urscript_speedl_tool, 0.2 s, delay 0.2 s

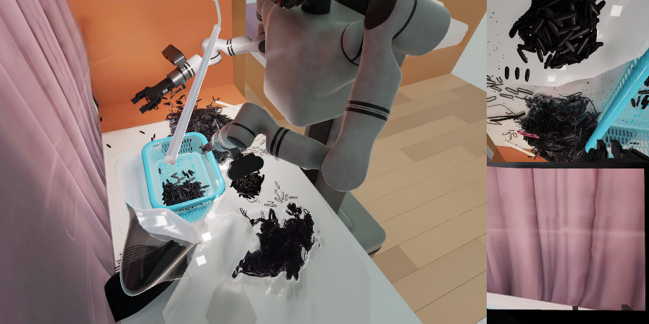R -356 575 833, -75 30 -59, -62 0 79, 62. L -97 605 649, -32 73 60, -86 4 -51, 13. Camera 707, 1 72 70, 100 -1 0

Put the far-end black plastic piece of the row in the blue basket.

speedl(in_tool([0.000, 0.000, 0.000, 0.00, 0.00, 0.00]), a=5) # right
rq_move(0) # right
speedl(in_tool([0.089, -0.212, 0.102, 0.24, 0.05, 0.40]), a=5) # left
rq_move(205) # left
